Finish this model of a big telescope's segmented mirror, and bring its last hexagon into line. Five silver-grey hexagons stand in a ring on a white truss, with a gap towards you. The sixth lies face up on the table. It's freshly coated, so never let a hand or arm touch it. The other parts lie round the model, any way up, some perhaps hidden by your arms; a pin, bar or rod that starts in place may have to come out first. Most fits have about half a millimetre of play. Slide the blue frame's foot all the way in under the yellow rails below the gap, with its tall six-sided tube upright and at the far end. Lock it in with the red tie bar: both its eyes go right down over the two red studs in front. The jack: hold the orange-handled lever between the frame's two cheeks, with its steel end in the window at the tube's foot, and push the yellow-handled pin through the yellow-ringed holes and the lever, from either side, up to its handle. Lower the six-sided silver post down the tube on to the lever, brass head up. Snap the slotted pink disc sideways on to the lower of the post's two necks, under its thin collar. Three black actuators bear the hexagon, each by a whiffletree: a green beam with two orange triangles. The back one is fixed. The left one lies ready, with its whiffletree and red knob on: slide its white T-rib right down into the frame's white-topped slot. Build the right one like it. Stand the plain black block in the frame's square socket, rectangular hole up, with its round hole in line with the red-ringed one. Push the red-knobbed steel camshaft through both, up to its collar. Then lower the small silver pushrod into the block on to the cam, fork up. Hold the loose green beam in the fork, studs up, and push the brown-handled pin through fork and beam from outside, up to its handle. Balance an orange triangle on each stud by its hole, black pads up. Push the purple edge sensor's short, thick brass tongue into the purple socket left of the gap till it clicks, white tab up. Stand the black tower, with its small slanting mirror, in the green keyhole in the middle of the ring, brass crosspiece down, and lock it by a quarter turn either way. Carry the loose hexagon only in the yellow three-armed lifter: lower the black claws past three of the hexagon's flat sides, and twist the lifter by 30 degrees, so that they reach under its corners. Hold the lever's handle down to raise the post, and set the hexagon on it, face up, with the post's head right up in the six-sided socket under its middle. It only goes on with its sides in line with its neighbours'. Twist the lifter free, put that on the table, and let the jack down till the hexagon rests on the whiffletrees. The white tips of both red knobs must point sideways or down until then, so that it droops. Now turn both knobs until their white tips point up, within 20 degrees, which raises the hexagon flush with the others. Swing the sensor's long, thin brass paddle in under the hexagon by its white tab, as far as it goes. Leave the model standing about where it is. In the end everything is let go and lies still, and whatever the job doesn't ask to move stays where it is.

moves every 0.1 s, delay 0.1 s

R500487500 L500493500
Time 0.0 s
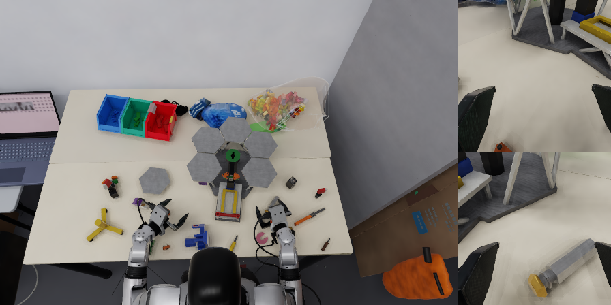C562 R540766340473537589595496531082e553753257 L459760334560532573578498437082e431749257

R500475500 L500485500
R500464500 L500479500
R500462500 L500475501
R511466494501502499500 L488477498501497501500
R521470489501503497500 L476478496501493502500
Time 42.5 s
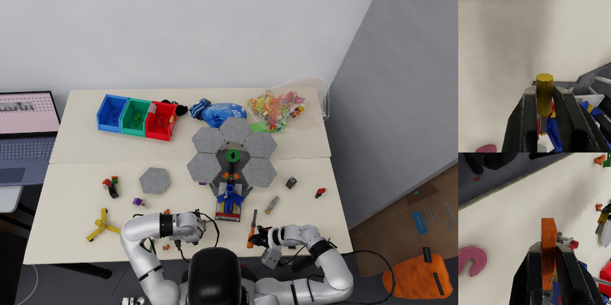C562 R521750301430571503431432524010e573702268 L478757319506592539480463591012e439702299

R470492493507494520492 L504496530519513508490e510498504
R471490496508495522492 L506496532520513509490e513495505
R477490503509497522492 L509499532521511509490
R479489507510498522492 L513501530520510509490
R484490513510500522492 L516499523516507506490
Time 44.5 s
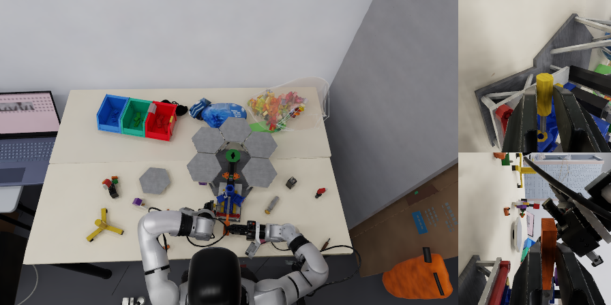C562 R501752312400502509498400501010e567731278 L486757335504572569508431572012e451700303

R499496501
R498495500
R498495500
R499496500
R499496500
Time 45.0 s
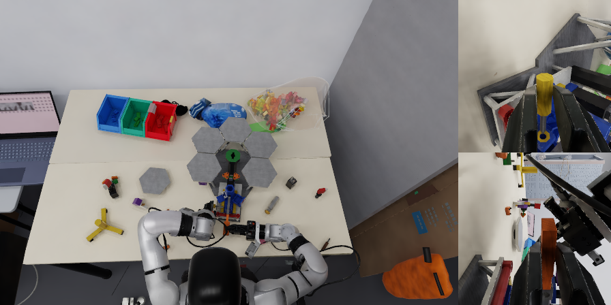C562 R501752312400502509498400501010e567731278 L486757335504573568508431572012e451701303

R499497501
R499498501
hold
hold
hold
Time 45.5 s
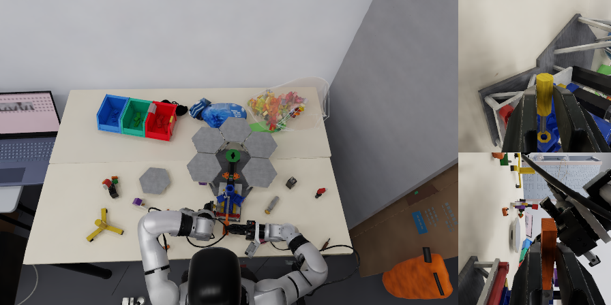C562 R500751312400501508499400500010e567731279 L486757335504573568508432573012e451701303

hold
hold
R501500500500499501492
R502499499
R502498499
R502500498
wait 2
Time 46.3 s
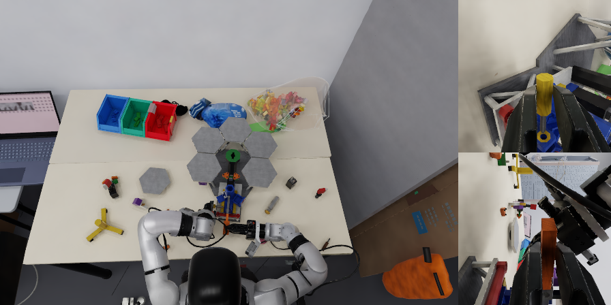C562 R501751313400500508500400500010e567731279 L486757335504573568508432572012e451700303

R501503499
R501504499
R500506499
R500506499
R500507499
